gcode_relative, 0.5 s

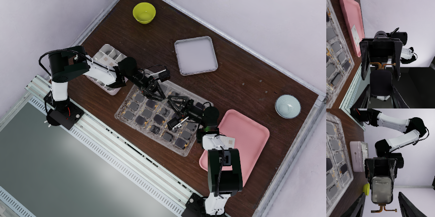R 268 -11 168, -10 100 0, -1 0 100, 55. L 257 19 168, -8 -100 0, 0 0 100, 33. Camera -17 -179 1175, 23 16 -96, 58 -81 0

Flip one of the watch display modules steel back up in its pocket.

T1 G91 G1 X0.6 Y0.1 Z-1.8 A-0.3 B0.2 C0.2 S25.5
T2 G91 G1 X0.0 Y0.0 Z-1.6 A0.1 B0.4 C0.0 S22.7
